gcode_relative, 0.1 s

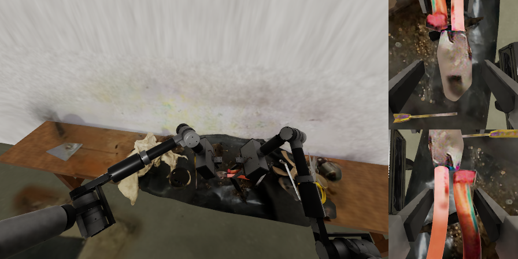R 573 -189 136, 3 50 -87, 100 -5 0, 38. L 571 -112 140, -3 -50 -87, -100 5 0, 55. Base. Camera 143 1 804, 73 -1 -68, -1 -100 0

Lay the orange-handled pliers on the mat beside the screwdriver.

T1 G91 G1 X0.0 Y0.0 Z0.0 A0.0 B0.0 C0.0 S26.3
T2 G91 G1 X0.1 Y-0.7 Z-1.4 A0.1 B0.1 C0.0 S54.0
